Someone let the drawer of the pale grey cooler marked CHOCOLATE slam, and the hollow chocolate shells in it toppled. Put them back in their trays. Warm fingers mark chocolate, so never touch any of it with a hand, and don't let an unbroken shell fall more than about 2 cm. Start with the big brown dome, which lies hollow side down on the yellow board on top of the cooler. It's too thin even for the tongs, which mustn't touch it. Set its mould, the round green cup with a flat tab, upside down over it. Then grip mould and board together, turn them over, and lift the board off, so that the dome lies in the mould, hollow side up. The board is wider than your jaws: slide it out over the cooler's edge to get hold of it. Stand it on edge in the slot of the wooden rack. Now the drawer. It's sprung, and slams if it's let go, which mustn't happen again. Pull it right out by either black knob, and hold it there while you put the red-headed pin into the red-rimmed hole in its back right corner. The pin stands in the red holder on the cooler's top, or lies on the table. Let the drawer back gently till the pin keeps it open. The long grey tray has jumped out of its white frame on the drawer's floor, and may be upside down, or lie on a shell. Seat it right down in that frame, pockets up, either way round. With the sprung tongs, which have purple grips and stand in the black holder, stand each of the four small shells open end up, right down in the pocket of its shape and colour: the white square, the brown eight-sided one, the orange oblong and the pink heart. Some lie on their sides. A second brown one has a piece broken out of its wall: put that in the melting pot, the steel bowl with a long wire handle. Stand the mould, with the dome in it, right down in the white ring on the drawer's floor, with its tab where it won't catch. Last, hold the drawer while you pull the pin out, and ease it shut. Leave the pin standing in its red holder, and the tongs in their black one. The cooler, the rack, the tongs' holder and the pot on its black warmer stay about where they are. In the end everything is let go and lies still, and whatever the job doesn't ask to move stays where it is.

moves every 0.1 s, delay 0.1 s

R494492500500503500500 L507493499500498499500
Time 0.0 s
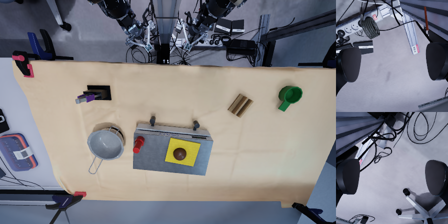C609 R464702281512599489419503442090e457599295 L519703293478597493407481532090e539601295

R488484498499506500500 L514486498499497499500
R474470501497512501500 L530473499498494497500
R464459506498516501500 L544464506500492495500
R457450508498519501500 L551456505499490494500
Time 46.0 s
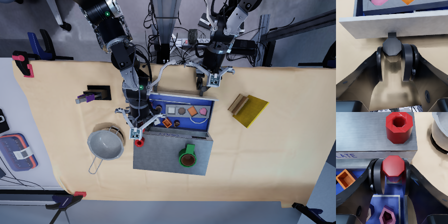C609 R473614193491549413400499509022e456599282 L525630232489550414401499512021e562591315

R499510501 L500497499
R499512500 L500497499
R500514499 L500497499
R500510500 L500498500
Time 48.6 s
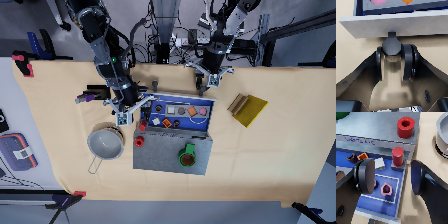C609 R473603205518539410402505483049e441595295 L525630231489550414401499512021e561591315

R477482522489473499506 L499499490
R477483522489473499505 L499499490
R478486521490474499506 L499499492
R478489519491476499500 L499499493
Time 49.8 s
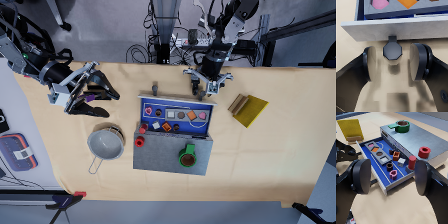C609 R459588220579510439439497421059e404567301 L525630226490549414401499512047e559593312

L500502499
hold
hold
L500495504
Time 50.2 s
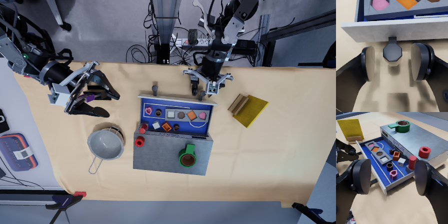C609 R459588220579510439439497421059e404566301 L525630226490549414401499511048e559593312

L501488508
L505473513499504501500
Re493490494 L509465517499507501500
Re491488493 L518462505495517502500
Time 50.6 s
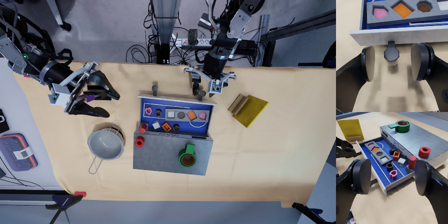C609 R459588220579509439439498421059e404566301 L525622228486547413401498514048e563591313

L523465493492526504500
L533466484490528502506
L534468482490528501506
L534475482491527501506
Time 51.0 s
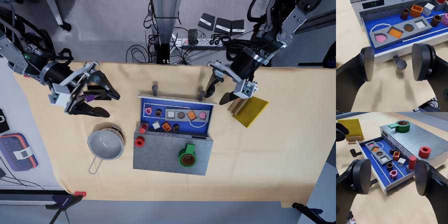C609 R459588220579510440439497420059e402564299 L533608227452534419413491548052e583579309

Re494491494 L534478481490527502500
Re493490494 L532482480490525502505
L531484479491523502500
L525487481492519502500
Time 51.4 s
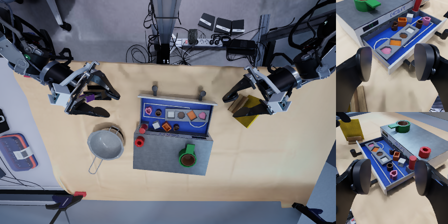C609 R459588220579510440439498420059e401562298 L545601223422522442439493579058e596567297

L521487480492514502500
L513489485494509502500e514475465
L513492490496507499500
L509492492496503499500
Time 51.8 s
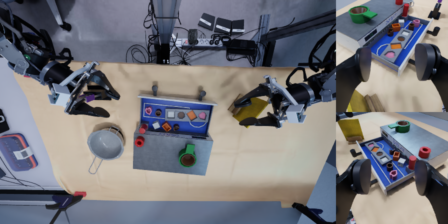C609 R459588220579510439439498421059e400561298 L551599219411513457456496590059e599564285

Re497496497 L505495495
Re497496497 L502497498
hold
hold
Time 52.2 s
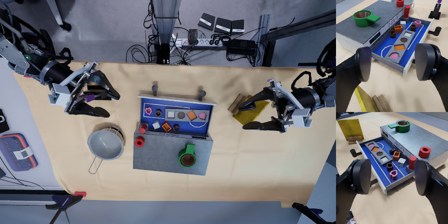C609 R459588220579510440439498420059e400560297 L553598217410513458458499591059e600561282

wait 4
R495499501501504500500
R489498503503509501500
R480497508507516503500
R474497513510520504500
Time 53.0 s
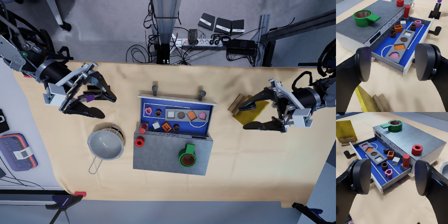C609 R455587219571511431430498428059e399557299 L553597217410513458458499591059e601561282

R470508522513523505500
R468519527514526505500
R467529533515528504500
R466533535515529503500
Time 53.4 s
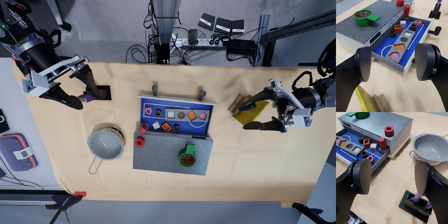C609 R441590225541526413410500457059e398547308 L553597217410513458458499591059e601561282

R466535532513528503500
R468533526511527503500e523518532
R479530507508518502500e518528514
R488526487504511501500
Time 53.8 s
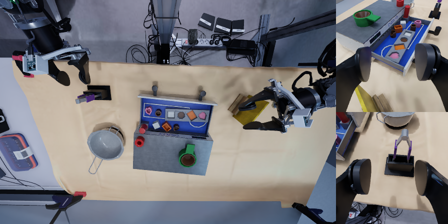C609 R428603236506544410400499493059e404550319 L553597217410513458458499591059e601561282

R494515478500505501500
R499507480
R501502489
R501501495
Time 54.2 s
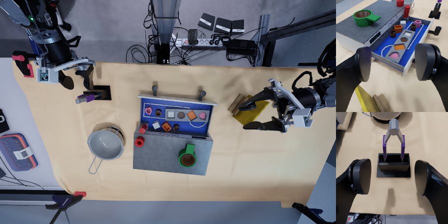C609 R426609230500546411400498499059e406559317 L553597217410513458458499591059e601561282

hold
hold
hold
hold
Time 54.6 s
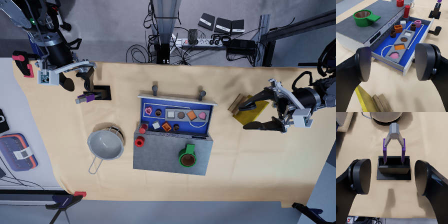C609 R426609229500545411400498499059e406560316 L553597217410513458458499591059e601561282

R500504496
R500506491
R500509484500500501500
R501510479500500502500
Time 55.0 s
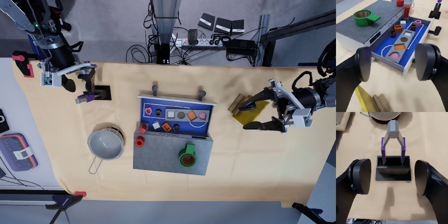C609 R426611227499546411400497500059e407562315 L553598217410513458458499591059e601561282

R501509480
R501506482499501501500e508518490
R500505487e508515494
R501503489
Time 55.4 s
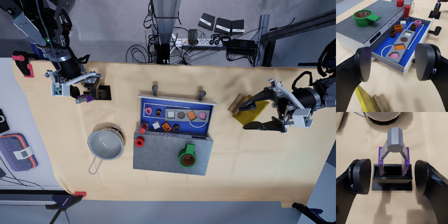C609 R426615221497547412400495501059e408568310 L553598217410513458458499591059e601561282

R500503492
R501503493
R501502496500499500472
R501500498500499499472
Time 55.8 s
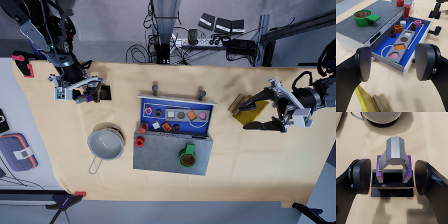C609 R426617218497547412400495501053e410571308 L553598217410513458458499591059e601561282

R500499499500500500484
hold
hold
hold
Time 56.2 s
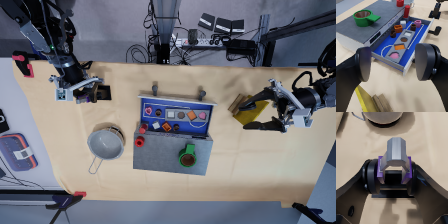C609 R426617218498547412400495500033e410571308 L553598217410513458458499591059e601561282

hold
R500493500
R500487500
R501476499
R500470499
R501469499e495490504
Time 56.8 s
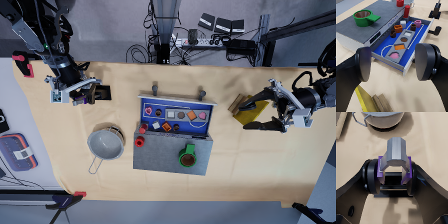C609 R426611218497547412400496501033e408569308 L553598217410513458458499591059e601561282

R500472500e497493505
R500479500
R501485500
R500492500
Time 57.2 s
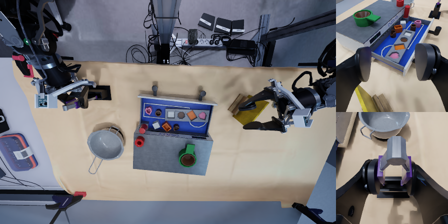C609 R426602217497547412400495501033e407567309 L553598217410513458458499591059e601561282

R500496500e502501503
Re503502503
hold
hold
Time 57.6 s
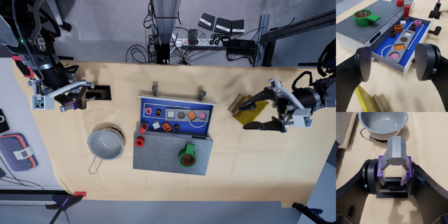C609 R426600217497547412400495501033e406566309 L553598217410513458458499591059e601561282

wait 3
R510500498500496499500
R519501495500492499500
R537501490500485499500
R550500486499479498500
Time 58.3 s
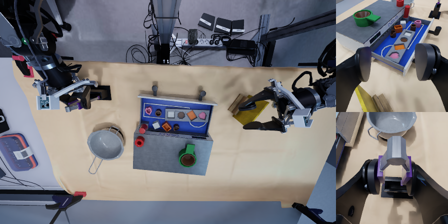C609 R431601217504548412400496493033e407568307 L553598217410513458458499591059e601561282

R560498482498475498500
R562498479498474498500
R565498477498473497500
R565497476497474497500e520528454
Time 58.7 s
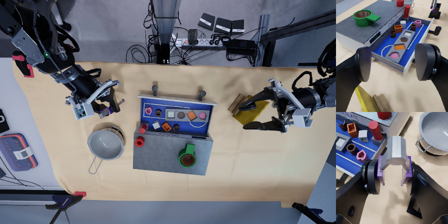C609 R456602211537547420409499458033e408574295 L553598217410513458458499591059e601561282

R563497477497475498500e524526454
R561497478498477497500
R551496480498481497500
R542496483498484498500
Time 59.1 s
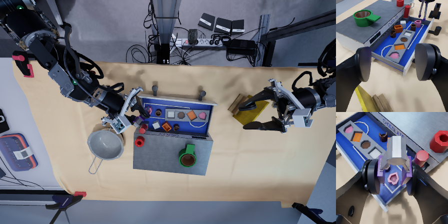C609 R480603205563545437429501429033e416583279 L553598217410513458458499591059e601561282

R530498488499489499500
R521498492500492499500
R510499496500496499500
R503500497
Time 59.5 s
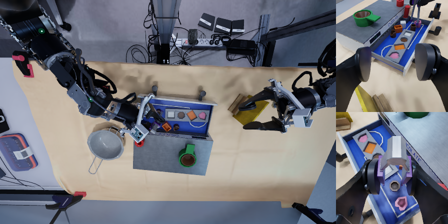C609 R490602201573543447441500420033e421585269 L553598217410513458458499591059e601561282

hold
hold
hold
hold
hold
